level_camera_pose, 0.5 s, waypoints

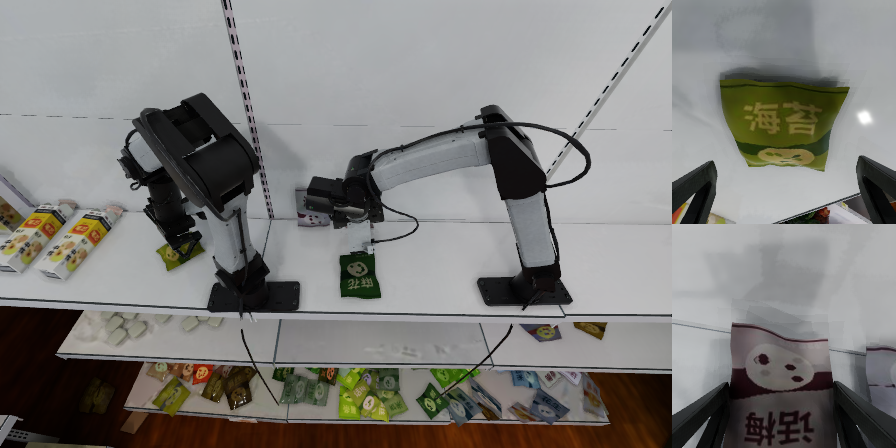R 66 557 536, 10 78 61, -98 18 -7, 75. L -376 569 453, -19 98 -8, 70 8 -71, 98. Camera 617, 1 74 67, 100 -2 0
R517639384510578561402518493075 L406642363481598492570508429098

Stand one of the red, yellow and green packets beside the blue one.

R518640386512578562402521493072
